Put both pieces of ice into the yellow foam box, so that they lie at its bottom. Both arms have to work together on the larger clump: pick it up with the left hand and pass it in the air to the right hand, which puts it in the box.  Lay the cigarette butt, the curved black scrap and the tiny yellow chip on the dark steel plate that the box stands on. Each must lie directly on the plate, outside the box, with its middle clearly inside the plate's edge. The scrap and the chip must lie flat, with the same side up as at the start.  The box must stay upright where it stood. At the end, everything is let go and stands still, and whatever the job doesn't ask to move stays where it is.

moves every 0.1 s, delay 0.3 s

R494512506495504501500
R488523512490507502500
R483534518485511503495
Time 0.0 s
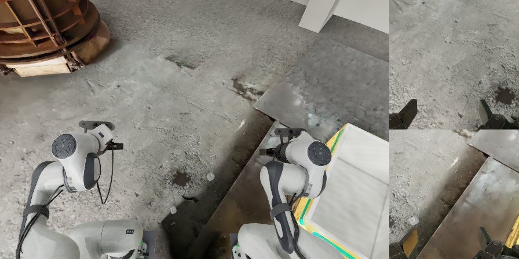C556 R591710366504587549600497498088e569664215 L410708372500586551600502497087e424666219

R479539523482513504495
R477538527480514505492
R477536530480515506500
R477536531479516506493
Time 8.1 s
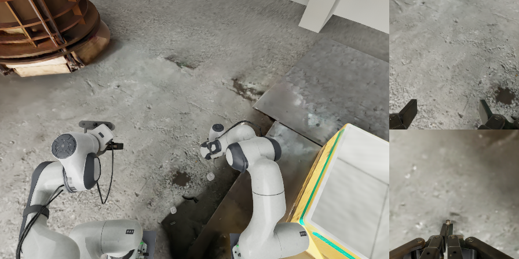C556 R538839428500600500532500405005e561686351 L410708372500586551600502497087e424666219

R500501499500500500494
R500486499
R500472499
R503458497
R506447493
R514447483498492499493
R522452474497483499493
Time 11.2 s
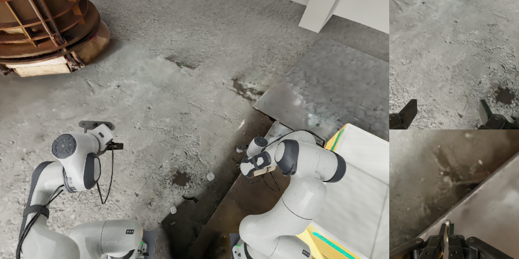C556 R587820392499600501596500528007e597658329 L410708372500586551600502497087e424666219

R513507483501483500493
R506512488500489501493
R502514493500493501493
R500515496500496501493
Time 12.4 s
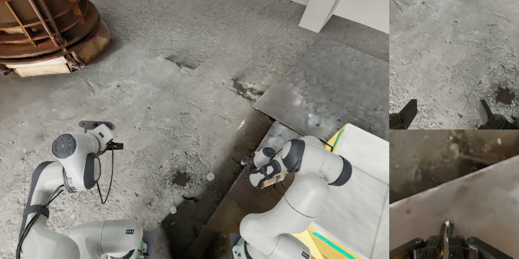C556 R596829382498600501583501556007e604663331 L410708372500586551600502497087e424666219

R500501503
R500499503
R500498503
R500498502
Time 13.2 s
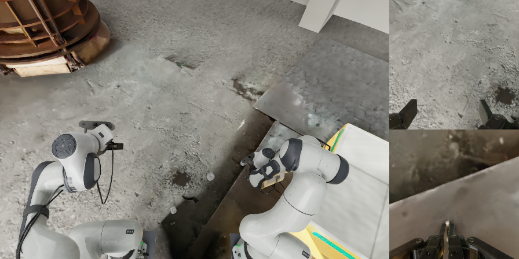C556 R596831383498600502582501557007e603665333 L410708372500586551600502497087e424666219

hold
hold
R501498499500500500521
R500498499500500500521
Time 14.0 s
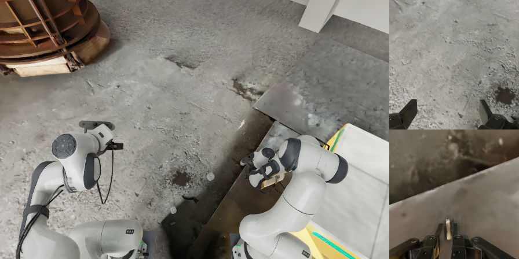C556 R596831383498600502582500557022e603664333 L410708372500586551600502497087e424666219

R472462475498502500505
R464471468497503499505
R459480465496504499505
R456488466496504499500
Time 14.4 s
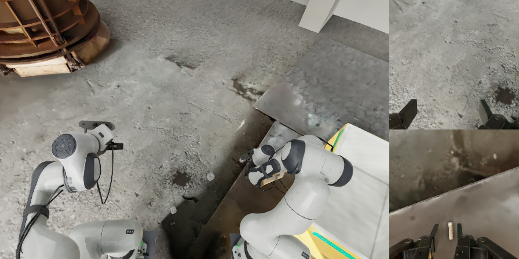C556 R592823385498600504582499557028e601659328 L410708372500586551600502497087e424666219

R454492470497504500500
R455494472498504500505
R457495473499504500505
R459496474499504499505
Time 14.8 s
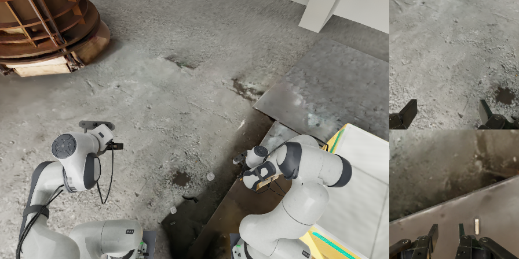C556 R580818378499600503583500556033e594654324 L410708372500586551600502497087e424666219

R459495474499504499500
R459495475500503499500
R459495476500503499500
R460495476500503499507
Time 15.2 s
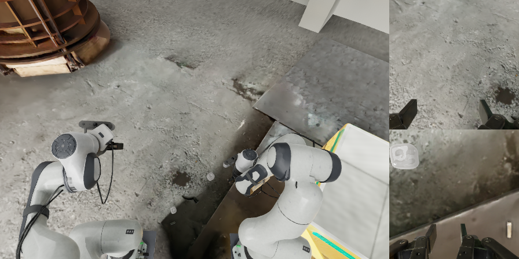C556 R566818372498600501584501554038e586652325 L410708372500586551600502497087e424666219

R460495476500503499507
R461495476500503499507
R461495476
R461495477500503500500
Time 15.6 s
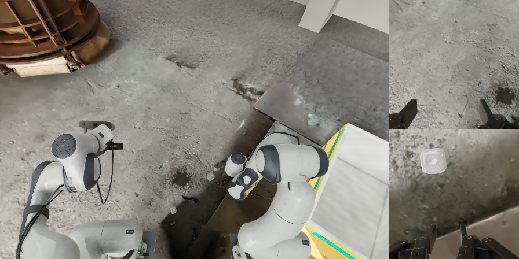C556 R551819366499600500586501551042e576652326 L410708372500586551600502497087e424666219

R462495477500503500500
R462495477500503500507
R461496477500504499507
R461496477500504499506
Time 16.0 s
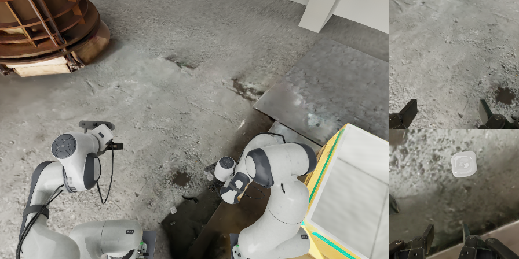C556 R537819361499600500587501550045e568651325 L410708372500586551600502497087e424666219

R459497478500504499500
R459497481500504499500
R459497483500504499500
R459498483499504499507
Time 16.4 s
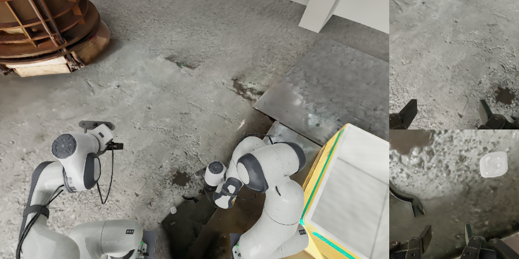C556 R524819354499600500588501548052e560651323 L410708372500586551600502497087e424666219

R458500481499504498507
R458502480498504498506
R457503479498504498500
R456505479498504498500
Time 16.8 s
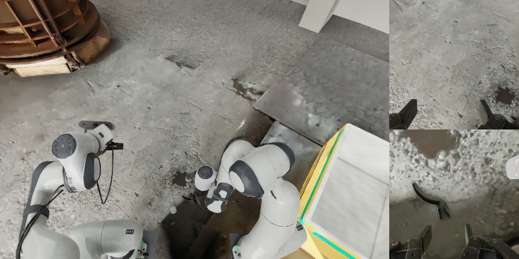C556 R511818349498600501589501546055e553651320 L410708372500586551600502497087e424666219

R457506479498504498500
R456508478497504497507
R456509478497504497507
R455509478497504498507
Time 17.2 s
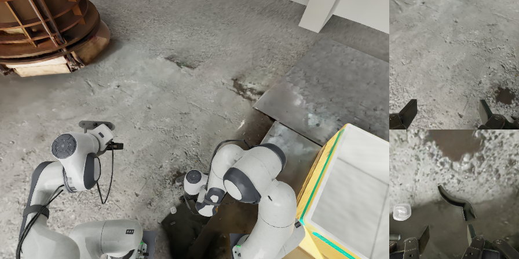C556 R498817344498600502590501544059e547652318 L410708372500586551600502497087e424666219

R458515479497504498500
R460522480497504498500
R471533484497504498500
R481539489497503497500
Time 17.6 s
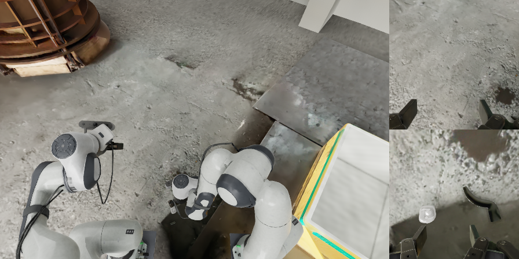C556 R484817338498600502591501542066e540654316 L410708372500586551600502497087e424666219

R490540494497502497500
R493536498498502498500
R494531499
R496525500
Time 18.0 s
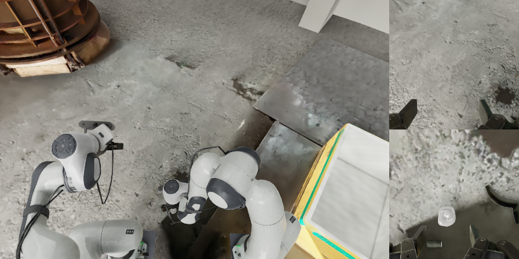C556 R475824334500600501591500541066e533660317 L410708372500586551600502497087e424666219

R497520499
R498517499
R498513499
R498513499
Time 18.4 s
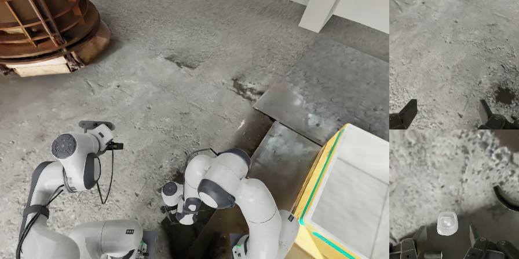C556 R475832334501600500592499540066e527666319 L410708372500586551600502497087e424666219

R498513499
R499515499
R499513498
R499511498
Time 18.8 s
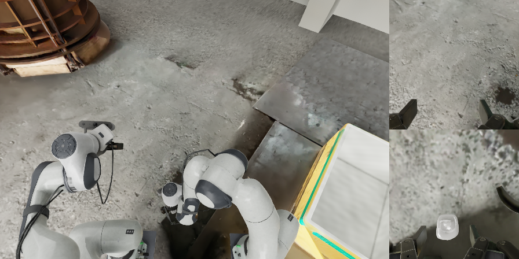C556 R474834334501600500592499540066e525668319 L410708372500586551600502497087e424666219

R499508498
R499506499
R499506499
R499505499
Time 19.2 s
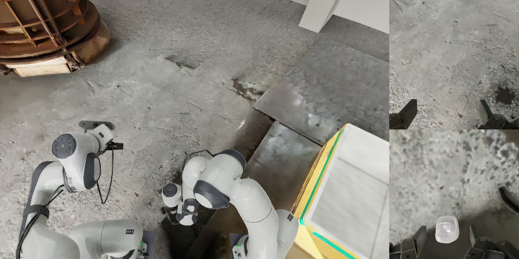C556 R474836334501600500592499540066e524670320 L410708372500586551600502497087e424666219

R499504499
R499503499
hold
hold
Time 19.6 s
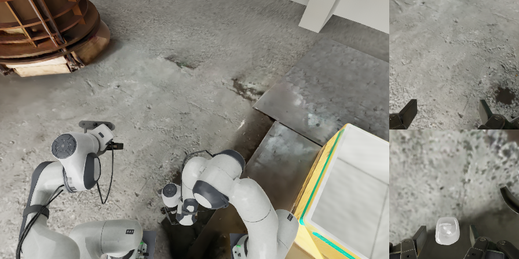C556 R474837334501600500592499540066e523671320 L410708372500586551600502497087e424666219

hold
hold
hold
hold
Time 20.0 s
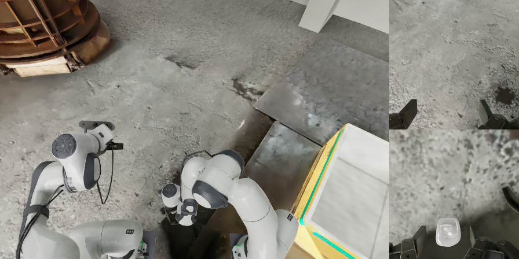C556 R474838334501600499592500539066e523671320 L410708372500586551600502497087e424666219

hold
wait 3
R501499500500499500460
R501499500500499500460
R501499500500499500460
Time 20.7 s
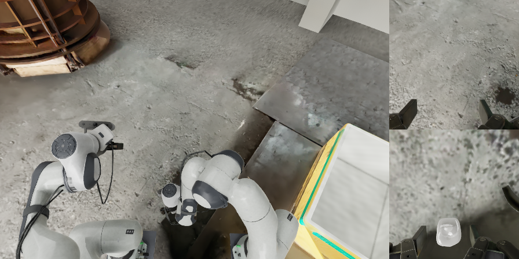C556 R474838334501600499592500539066e523671320 L410708372500586551600502497087e424666219

R501499500500499500460
R501499500500500500466
R501499500500500500467
R501499500500500500467
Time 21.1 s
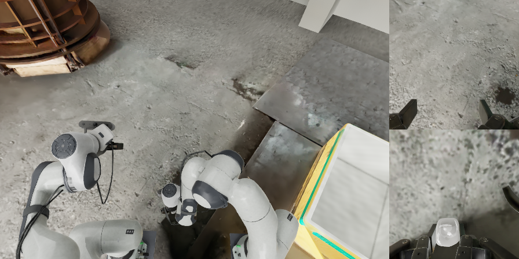C556 R474838334501600499592500539034e523671320 L410708372500586551600502497087e424666219

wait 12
R501484500 L509511504495501500500
R501469500 L519522509490501500500
R502457500 L527531513486502500500
R511451501499502500490 L534536516483502499493
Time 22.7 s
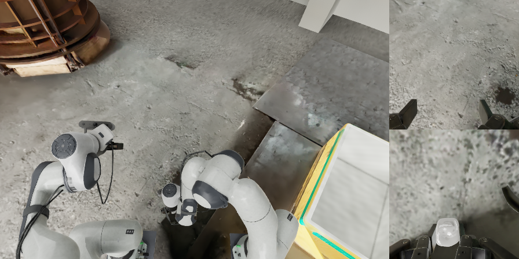C556 R474838334501600499592500539034e523670320 L410708372500586551600502497087e424665220

R520449502499503499490 L536536519482502498493
R527451504499504499490 L536534520482502498493
R534456505499506498490 L536533521480502498495
R538461505500507498490 L537533520479502498500
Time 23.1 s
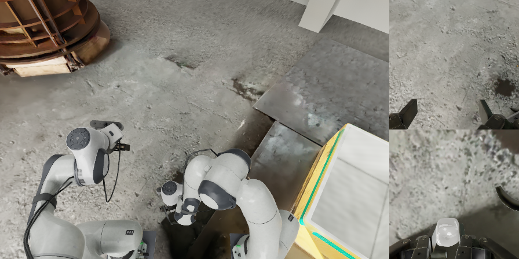C556 R473828334499600500592501539034e529663317 L416717374499591541600503495084e423658226

R539465505500507498490 L536531519479502498500
R540468505500508499490 L536531519479502498500
R541469506500508499490 L536531519480502498500
R542469508500508499490 L536532519480501498500
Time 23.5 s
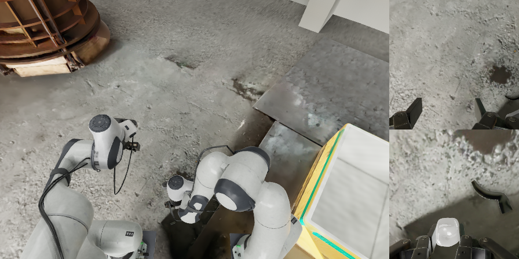C556 R482815335499600499594501533034e540653313 L425727378499597525600503491076e422647242

R542469509500509499490 L536533519485501498493
R542468509500509499490 L537533519490501498493
R542467509501508498490 L537533519495501498493
R541467510501508498490 L537533518498501498500
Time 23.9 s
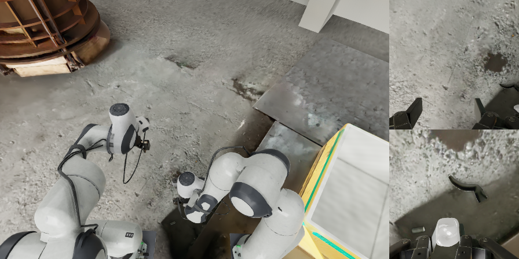C556 R494808336499600499597501524034e550645307 L434737382499600507599502488076e423638261

R541466510502508498490 L537532518
R539466510502508499490 L536532517
R539466510502508499490 L536532518499500498493
R539465510502508499490 L536534519499501498494
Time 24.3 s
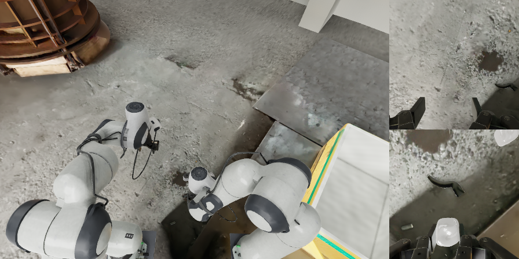C556 R507800338499600498599501514034e558640296 L444748387499600501599502485069e425636276

R540465511502508499490 L536534520499501498494
R538465515501508499490 L536535520
R537465519501508499490 L536536520
R535465522501509500490 L535536520499501499500
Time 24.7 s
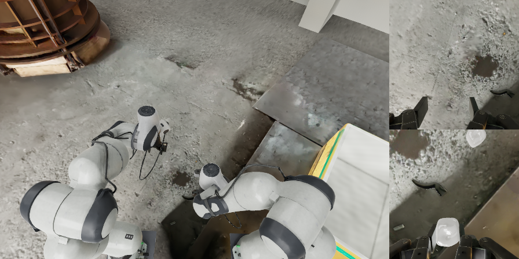C556 R520792340500600498600500505034e565636281 L453758390499600501599501483062e427636287

R534465524501509500490 L533536520499501500493
R534465525501509500490 L532536521499502501493
R535466525501508499490 L531536522500502501493
R537466525501508498490 L532536522
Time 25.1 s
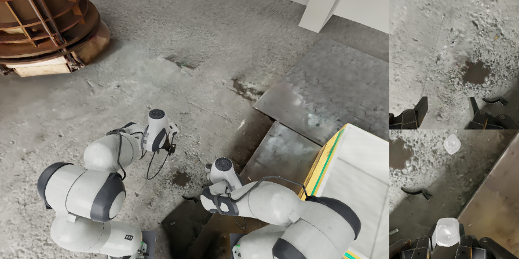C556 R531784343500600499600500496034e571636268 L464769394501600501598499482062e430638299

R539466525501508498490 L532536522500502501500
R541465526501507497490 L532536521
R544464525501507497490 L533536521500502501493
R546464525501507496490 L533537522500502501493
